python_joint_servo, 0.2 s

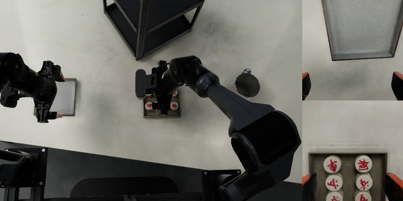R joints 29 107 -61 17 45 -75, 258 -57 56, -2 23 -97, 99 11 1, 87. L joints -11 73 -40 -17 61 -94, 196 218 100, 8 -24 -97, 99 10 6, 100. Camera -2 0 858, 28 -6 -96, 11 -99 9
right.servo_j([0.513, 1.863, -1.071, 0.305, 0.788, -1.301])
right.gripper.move(0.087)
left.servo_j([-0.187, 1.275, -0.704, -0.302, 1.057, -1.643])
left.gripper.move(0.100)

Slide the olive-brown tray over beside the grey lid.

right.servo_j([0.520, 1.901, -1.096, 0.318, 0.807, -1.333])
right.gripper.move(0.085)
left.servo_j([-0.194, 1.312, -0.718, -0.322, 1.079, -1.673])
